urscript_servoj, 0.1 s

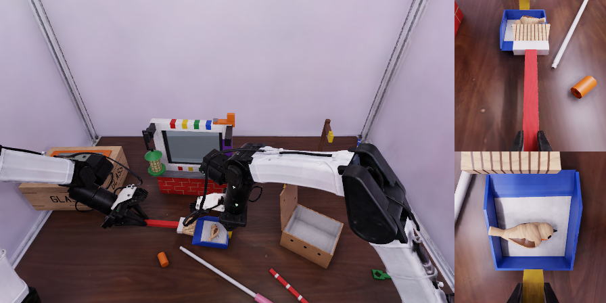R joints 55 128 107 -60 -4 -32, 261 -11 58, 4 15 -99, 100 -5 3, 20. L joints -9 101 53 -38 51 84, 270 228 61, -7 -77 -63, -100 9 0, 13. Camera -158 -20 663, 77 2 -64, 2 -100 -1
servoj([0.9565, 2.2396, 1.8649, -1.0541, -0.0613, -0.5604]) # right
rq_move(201) # right
servoj([-0.1503, 1.7656, 0.9268, -0.6588, 0.8821, 1.4732]) # left
rq_move(218) # left

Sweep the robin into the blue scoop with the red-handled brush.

servoj([0.9470, 2.2042, 1.8313, -1.0411, -0.0860, -0.5753]) # right
rq_move(255) # right
servoj([-0.1153, 1.7770, 0.9334, -0.6896, 0.9184, 1.5262]) # left
rq_move(255) # left
